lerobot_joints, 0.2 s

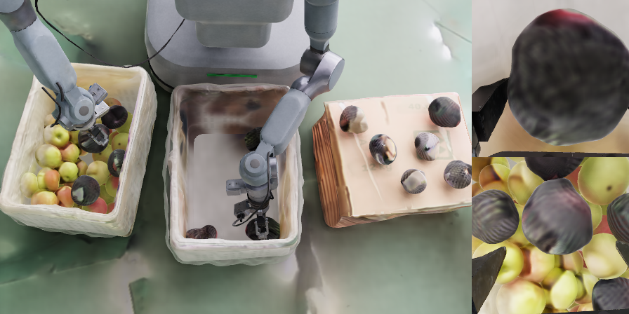R joints 61 28 -145 110 -13 11 -42, 257 -424 237, -13 -9 -99, 59 79 -15, 100. L joints 47 -83 3 -75 81 34 63, 519 109 96, 41 13 -90, -91 0 -42, 89. Camera 933 -4 1924, -34 1 -94, -2 100 2
{"right_j1.pos": 61.1, "right_j2.pos": 28.2, "right_j3.pos": -144.9, "right_j4.pos": 109.8, "right_j5.pos": -13.4, "right_j6.pos": 10.7, "right_j7.pos": -41.6, "right_grip.pos": 99, "left_j1.pos": 46.8, "left_j2.pos": -83.0, "left_j3.pos": 3.1, "left_j4.pos": -75.3, "left_j5.pos": 81.0, "left_j6.pos": 33.6, "left_j7.pos": 63.4, "left_grip.pos": 88}

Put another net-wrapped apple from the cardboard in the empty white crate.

{"right_j1.pos": 60.1, "right_j2.pos": 28.5, "right_j3.pos": -144.7, "right_j4.pos": 109.8, "right_j5.pos": -14.8, "right_j6.pos": 11.0, "right_j7.pos": -40.9, "right_grip.pos": 99, "left_j1.pos": 46.9, "left_j2.pos": -83.1, "left_j3.pos": 3.1, "left_j4.pos": -74.9, "left_j5.pos": 81.0, "left_j6.pos": 33.5, "left_j7.pos": 63.1, "left_grip.pos": 48}
